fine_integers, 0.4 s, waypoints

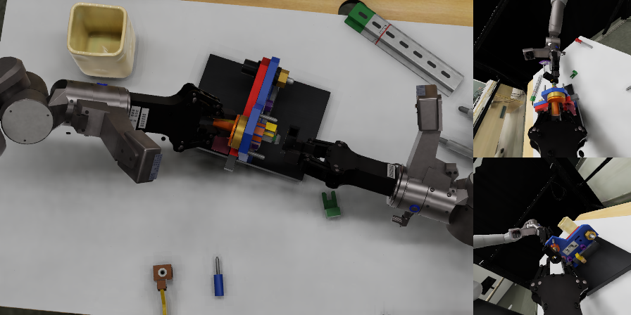R 365 -63 121, 20 98 0, 62 -12 -77, 28. L 393 34 129, 8 -91 -41, -79 19 -58, 18. Camera 149 -7 1087, 20 2 -98, 10 -99 0
36535,-6319,12114,-15645,-3872,-6927,2794,39290,3444,12943,10879,-20624,13972,1800

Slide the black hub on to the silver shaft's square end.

36817,-6055,12017,-15665,-4166,-7286,0,39288,3447,12944,10891,-20605,13965,0
